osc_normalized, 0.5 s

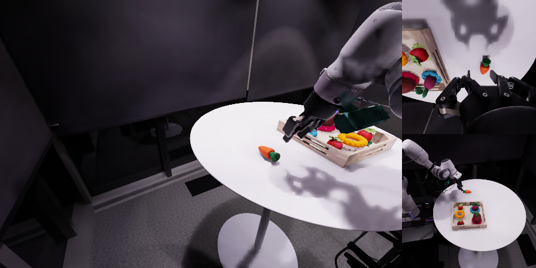R 535 97 103, 37 -4 -93, 14 99 1, 60. Camera 275 565 378, 77 -40 -49, -47 -88 -3

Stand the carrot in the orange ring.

[0.054, 0.116, -0.132, -0.018, -0.039, 0.045, -0.37]
